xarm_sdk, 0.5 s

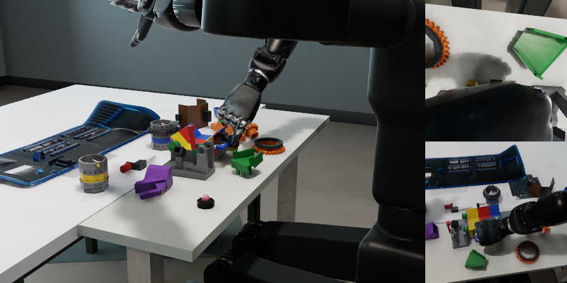R 404 52 56, 9 -2 -100, -22 97 -4, 17, tips -33 90 167, -36 132 177, -33 94 115, -52 95 113, -70 99 108. L 525 274 344, 61 -28 -75, 51 -59 63, 86, tips 2 72 167, 4 172 177, 14 99 111, 32 102 111, 50 107 111. Camera -226 1169 466, 50 -81 -30, -85 -53 0
right.set_servo_cartesian([403.5, 51.5, 55.7, -177.6, 4.9, -167.2])
right.set_gripper_position(166)
right.move_thumb(-32.8, 89.6, 167.0)
right.move_index(-35.6, 132.0, 177.0)
right.move_middle(-33.2, 93.7, 115.2)
right.move_ring(-51.9, 94.7, 112.6)
right.move_little(-70.2, 98.7, 108.5)
left.set_servo_cartesian([524.7, 274.4, 343.8, 139.8, -12.4, 51.2])
left.set_gripper_position(849)
left.move_thumb(2.2, 72.1, 166.5)
left.move_index(3.7, 172.2, 176.7)
left.move_middle(13.5, 99.0, 111.3)
left.move_ring(32.1, 102.1, 110.7)
left.move_little(49.7, 107.2, 110.6)

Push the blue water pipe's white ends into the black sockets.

right.set_servo_cartesian([412.1, 54.1, 55.5, -177.6, 5.5, -169.2])
right.set_gripper_position(0)
right.move_thumb(-32.8, 89.5, 167.0)
right.move_index(-35.6, 131.9, 177.0)
left.set_servo_cartesian([524.6, 274.3, 343.8, 139.7, -12.4, 51.2])
left.set_gripper_position(850)
left.move_thumb(2.2, 71.9, 166.5)
